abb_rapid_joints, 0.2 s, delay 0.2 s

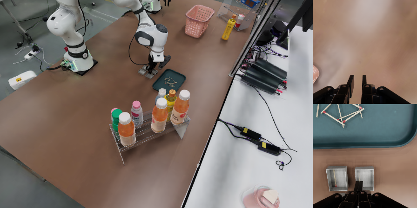R joints 15 22 5 -130 2 142 21, 460 -345 38, -17 1 -99, -5 -100 0, 1. L joints -58 -9 4 -129 0 125 2, 320 124 292, 4 -7 -100, -80 -60 1, 18. Camera 888 -1139 884, -24 54 -81, 87 49 6
T_ROB_R: MoveAbsJ [14.8,22.1,4.5,-129.7,1.7,142.4,21.3], vmax, fine, tool0;
T_ROB_R: g_MoveTo 0.6;
T_ROB_L: MoveAbsJ [-57.9,-9.1,4.4,-129.4,0.0,124.6,1.9], vmax, fine, tool0;
T_ROB_L: g_MoveTo 18.2;

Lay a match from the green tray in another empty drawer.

T_ROB_R: MoveAbsJ [15.1,21.9,4.3,-131.4,1.7,144.9,22.3], vmax, fine, tool0;
T_ROB_R: g_MoveTo 0.0;
T_ROB_L: g_MoveTo 17.8;
